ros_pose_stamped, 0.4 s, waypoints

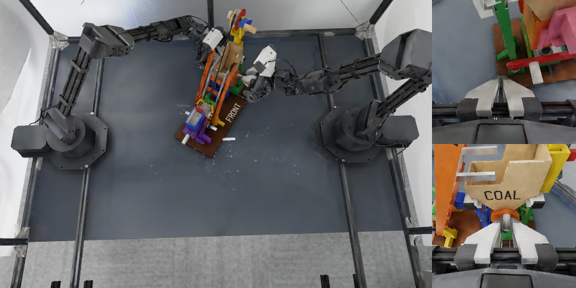R 181 -102 112, 46 73 -50, 84 -54 -1, 12. L 297 -48 21, -36 -67 -65, -77 61 -20, 1. Camera -319 -13 968, 30 1 -95, -2 -100 -1
right_pose: {position: {x: 0.1808, y: -0.1019, z: 0.1119}, orientation: {x: -0.760, y: -0.413, z: -0.438, w: 0.244}}
right_gripper: {position: 0.0118}
left_pose: {position: {x: 0.2965, y: -0.0482, z: 0.0210}, orientation: {x: 0.356, y: -0.835, z: 0.261, w: 0.328}}
left_gripper: {position: 0.0011}

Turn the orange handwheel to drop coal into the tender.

right_pose: {position: {x: 0.1828, y: -0.1012, z: 0.1115}, orientation: {x: -0.760, y: -0.414, z: -0.438, w: 0.243}}
right_gripper: {position: 0.0000}
left_pose: {position: {x: 0.2943, y: -0.0431, z: 0.0064}, orientation: {x: 0.361, y: -0.838, z: 0.247, w: 0.327}}
left_gripper: {position: 0.0009}
